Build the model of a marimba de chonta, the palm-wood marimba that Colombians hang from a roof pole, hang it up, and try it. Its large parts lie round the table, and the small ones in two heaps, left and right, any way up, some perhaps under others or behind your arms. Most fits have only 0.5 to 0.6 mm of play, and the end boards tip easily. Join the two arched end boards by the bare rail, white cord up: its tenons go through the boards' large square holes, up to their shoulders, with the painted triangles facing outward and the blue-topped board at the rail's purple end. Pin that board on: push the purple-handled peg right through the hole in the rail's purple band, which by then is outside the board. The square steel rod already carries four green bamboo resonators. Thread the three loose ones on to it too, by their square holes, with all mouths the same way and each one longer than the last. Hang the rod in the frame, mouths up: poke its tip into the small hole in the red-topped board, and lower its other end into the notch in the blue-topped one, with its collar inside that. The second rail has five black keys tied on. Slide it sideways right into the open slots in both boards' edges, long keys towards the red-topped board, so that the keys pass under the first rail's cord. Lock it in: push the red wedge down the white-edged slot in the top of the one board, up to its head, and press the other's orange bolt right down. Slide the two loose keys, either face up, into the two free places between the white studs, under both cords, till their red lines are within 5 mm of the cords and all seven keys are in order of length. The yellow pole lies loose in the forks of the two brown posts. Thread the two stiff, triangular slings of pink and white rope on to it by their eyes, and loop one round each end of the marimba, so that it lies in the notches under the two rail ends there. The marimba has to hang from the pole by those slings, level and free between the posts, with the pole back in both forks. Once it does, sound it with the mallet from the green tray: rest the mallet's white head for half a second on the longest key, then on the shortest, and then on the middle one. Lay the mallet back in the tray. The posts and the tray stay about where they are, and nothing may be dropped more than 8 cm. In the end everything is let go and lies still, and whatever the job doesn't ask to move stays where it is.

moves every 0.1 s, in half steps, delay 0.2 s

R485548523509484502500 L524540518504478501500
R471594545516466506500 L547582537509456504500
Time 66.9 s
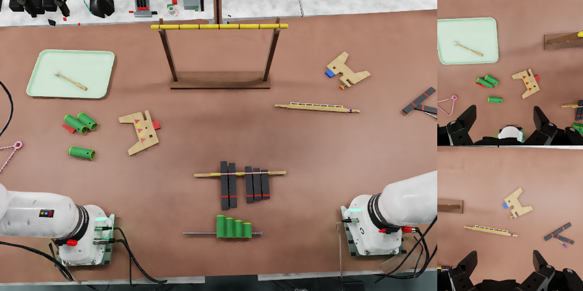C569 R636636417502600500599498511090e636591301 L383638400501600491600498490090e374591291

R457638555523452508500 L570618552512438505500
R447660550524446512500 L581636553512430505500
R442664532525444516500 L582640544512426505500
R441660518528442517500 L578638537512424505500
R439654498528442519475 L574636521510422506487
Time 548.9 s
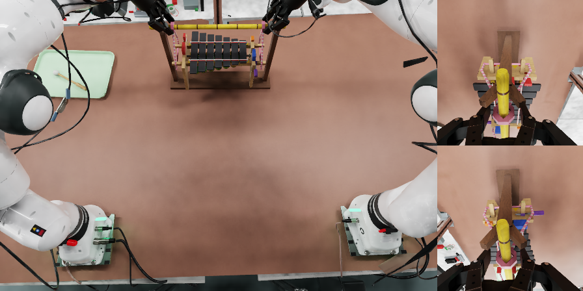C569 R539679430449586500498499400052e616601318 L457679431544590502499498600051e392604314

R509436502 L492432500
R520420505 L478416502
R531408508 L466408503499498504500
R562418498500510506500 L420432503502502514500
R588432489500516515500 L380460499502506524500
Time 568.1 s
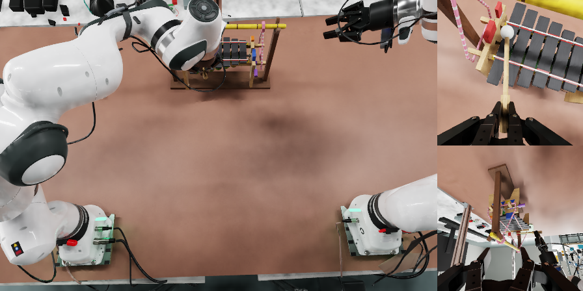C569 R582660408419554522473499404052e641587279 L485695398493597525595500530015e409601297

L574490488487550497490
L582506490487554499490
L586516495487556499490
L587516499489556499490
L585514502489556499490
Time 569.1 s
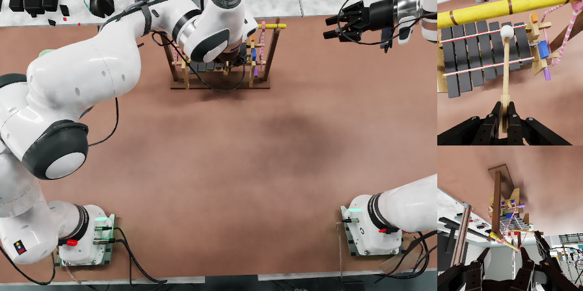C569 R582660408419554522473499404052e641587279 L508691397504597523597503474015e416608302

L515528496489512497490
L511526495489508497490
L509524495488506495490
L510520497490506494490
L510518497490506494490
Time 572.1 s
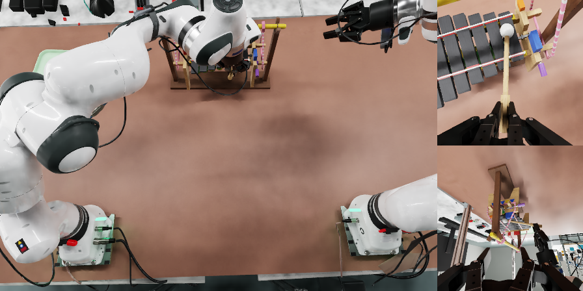C569 R582660408419554522473499404052e641587279 L510699397507598518595499469015e418612305

hold
hold
hold
hold
hold
hold
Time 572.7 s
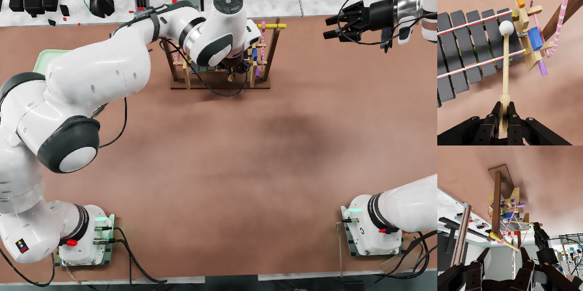C569 R582660408419554522473499404052e641587279 L511700396507598518595499469015e418612305

hold
hold
hold
hold
hold
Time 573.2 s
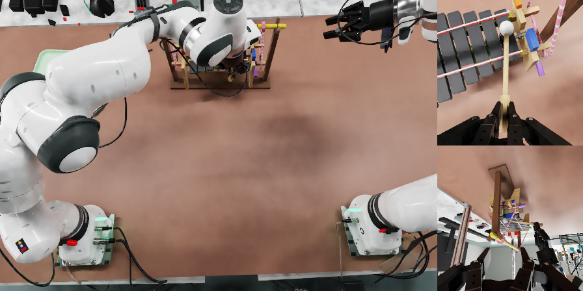C569 R582660408419554522473499404052e641587279 L511700396507598517595499469015e418612305

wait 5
L498474501497502503490
L498452501491502505490
L479446498489488505490
L462450498488474503490
L442474499490460501490
L432488494494452500490
L443498489496462499490
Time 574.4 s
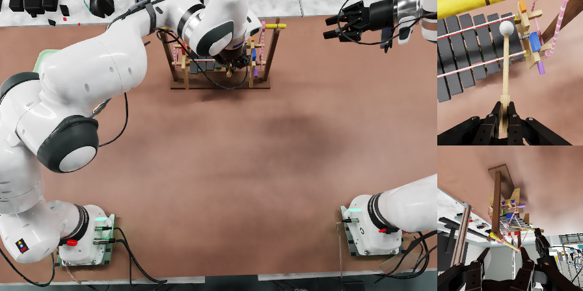C569 R582660408419554522473499404052e641587279 L507692396503599514597500476015e417611305

L447510481496468499490
L453518480496470499490
L465516485498476499490
L476518488499484498490
L487520489499490498490
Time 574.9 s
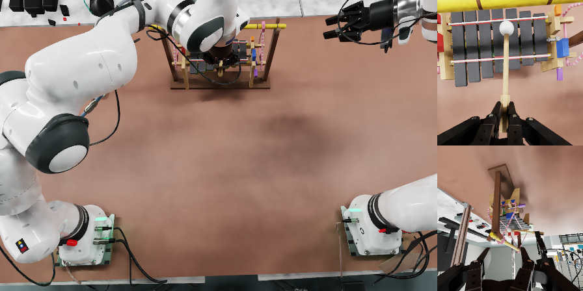C569 R582660408419554522473499404052e641587279 L499693396500599512600501494015e415608304

L491520490499492498490
L494518491499492498490
L494514493501492498490
L497514495501494498490
L497512495501494498490
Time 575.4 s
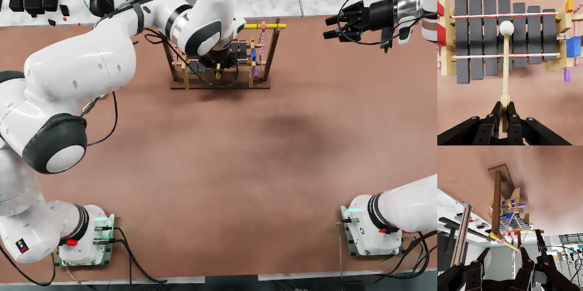C569 R582660408419554522473499404052e641587279 L498696395500599512600501496015e414608304

L496510493499494498490
L496510493499494498490
L496510493499494498490
L497510495501494498490
L498512494501494498490
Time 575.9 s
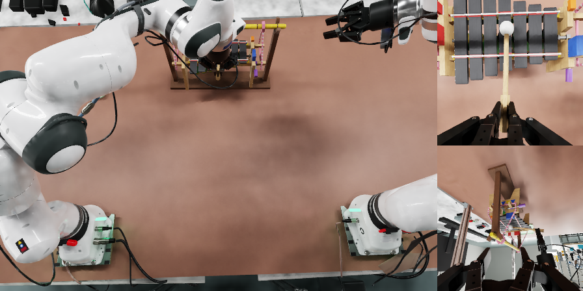C569 R582660408419554522473499404052e641587279 L498697395500599512600501496015e414608304

L498512494501494498490
L497512495499494498490
L497510495499494498490
L497512495499494498490
L497514495499494498490
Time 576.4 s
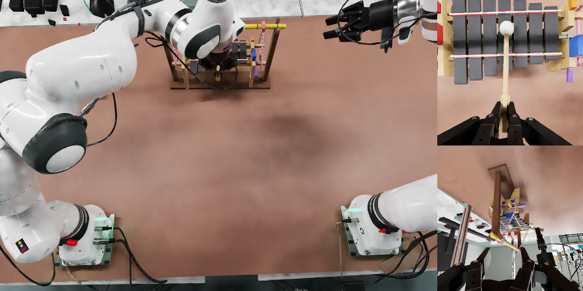C569 R582660408419554522473499404052e641587279 L498698395500599512600500496015e414608304

L497514495499494498490
L497516495499494498490
L496518493499494498490
L496518493499494498490
L496516493499494498490
L495516491500494500490
L495516491498494501490
L495516491498494501490
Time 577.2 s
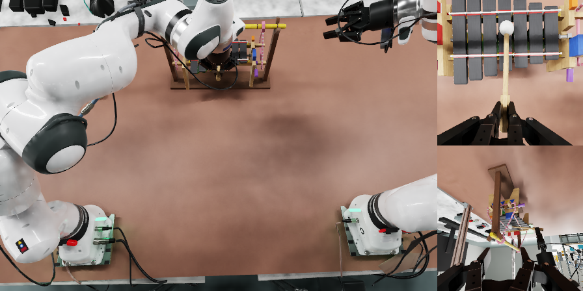C569 R582660408419554522473499404052e641587279 L498698395501599512600500496015e414608304

L496514493
L497510495
L497504497
hold
L498496501
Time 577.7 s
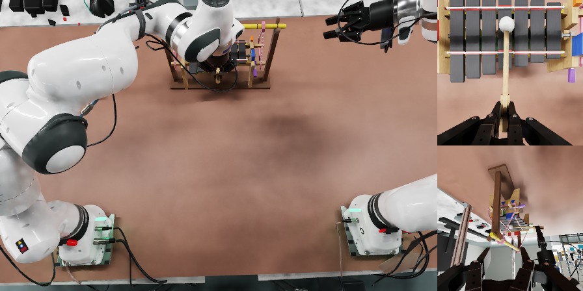C569 R582660408419554522473499404052e641587279 L498700394500599512600500498015e414608303

L498496501
L499496502
L499496502
L499494502
L499496502
